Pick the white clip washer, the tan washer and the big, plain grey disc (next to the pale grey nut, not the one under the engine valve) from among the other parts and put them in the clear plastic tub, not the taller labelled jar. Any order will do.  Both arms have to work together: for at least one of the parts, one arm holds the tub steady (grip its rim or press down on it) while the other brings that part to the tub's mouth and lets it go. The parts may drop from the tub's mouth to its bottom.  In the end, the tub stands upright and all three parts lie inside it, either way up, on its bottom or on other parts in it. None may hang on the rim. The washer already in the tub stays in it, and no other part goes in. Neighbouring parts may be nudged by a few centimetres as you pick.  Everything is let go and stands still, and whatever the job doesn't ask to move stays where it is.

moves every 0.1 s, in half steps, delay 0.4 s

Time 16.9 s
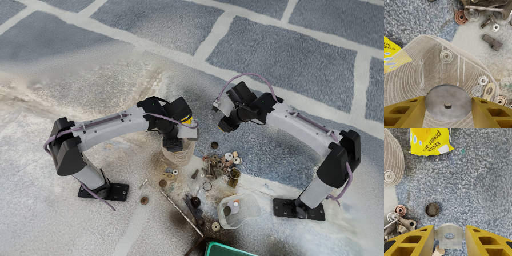C561 R535683354464590526559500581028 L490687334528596501506500400042

R501484497 L496482511502488490500
R501486497 L494478507503490492500
R501488497 L496474506503492492500
R499496498 L496474506503492492500
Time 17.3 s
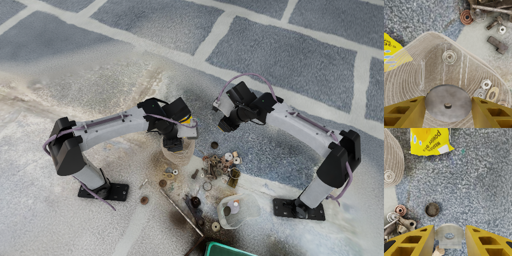C561 R535683354464590526559500581028 L490689336529596502511499401042

L496472506503494492500
L496472506505494491500
L497472508505494491500
L497472508505494491500
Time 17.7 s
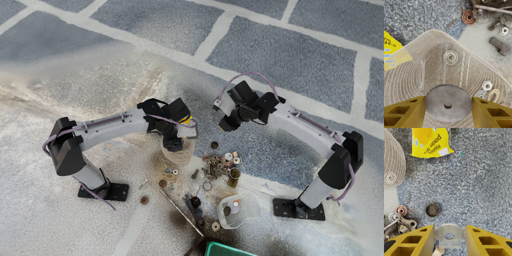C561 R535681354463589527559500581028 L490690336529596503513499401042

L497474508503494492500
L497474508503494492500
L497474508503494492500
L496474506504494494500
L496474506504494494500
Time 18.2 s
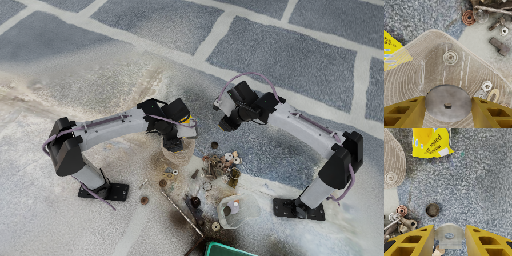C561 R535681354463589527559500581028 L490690336529596503513499401042

L498476505504494494500
L498480505504496494500
L498480505504496494500
L498482505504496494500
L498482505503496496500
L498484505503496496500
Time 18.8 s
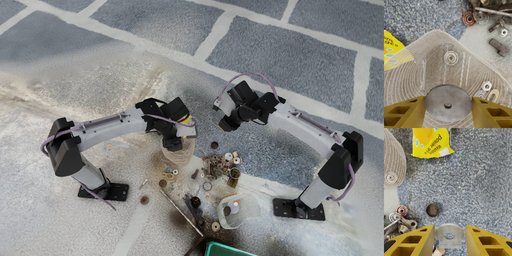C561 R535681354463589527558500581028 L490689336530595503514499401042

L498484505503496496500
L498484505503496496500
L498484505503496496500
L498484505503496496500
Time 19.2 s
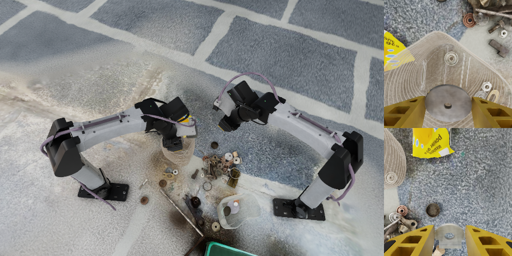C561 R535681354463589527558500581028 L490688337531595503514499401043

L498484505
L497486504
L499492503
L499496503
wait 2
L501498502500500500516
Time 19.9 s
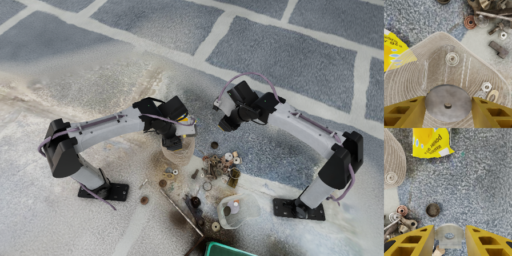C561 R535681354463589527558500581028 L490687337533594505515500401043

L501498502500500500516
L501498502500500500509
hold
hold
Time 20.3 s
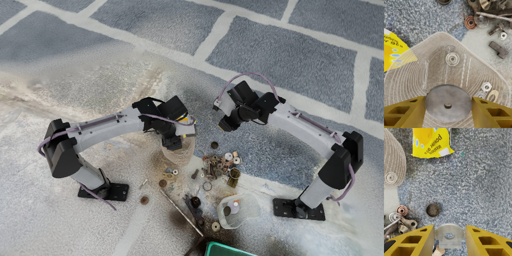C561 R535681354463589527558500581028 L490687337533594505515500401042

hold
L500484504505486496500
L496472506508472489500
L492460511511462486500
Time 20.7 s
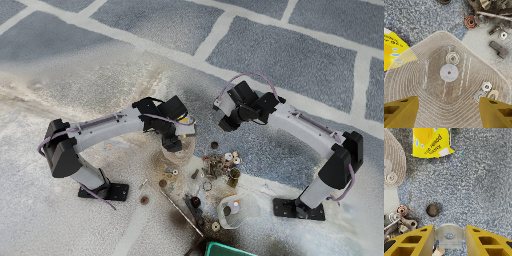C561 R535681354463589527558500581028 L489687337532594505516499401058

L486464509511456486500
L480480509508454489500
L478492510507452492500
L475498512509452491500
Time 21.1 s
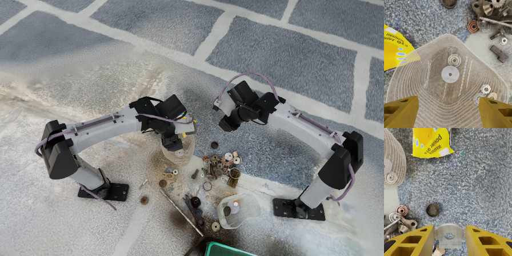C561 R535681354463589527558500581028 L490683338536593509523501403058

L471500514509452491500
L466504516509450491495
L462508518509450491495
L460514519511450490500
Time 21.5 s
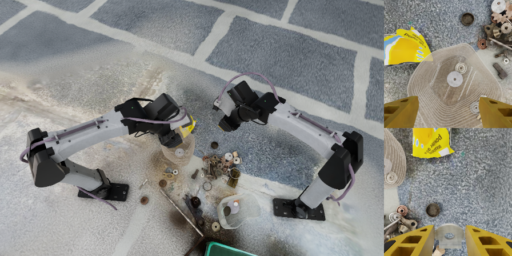C561 R535681354463589527558500581028 L487676340542588522544502410058

L461518521511452490500
L465524519509454491500
L467530518509454491500
L472548516507468497500
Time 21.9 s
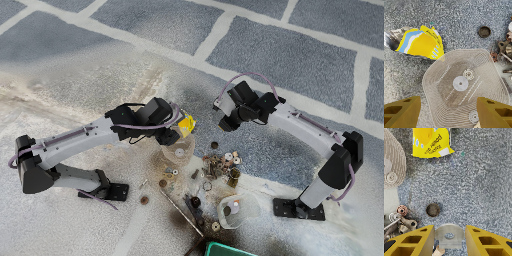C561 R535681354463589527558500581028 L483674342542583536564501423053

L476562516505480502500
L484574512503490505500
L488580508502494508500
R473488490503498507500 L490580507500494509500
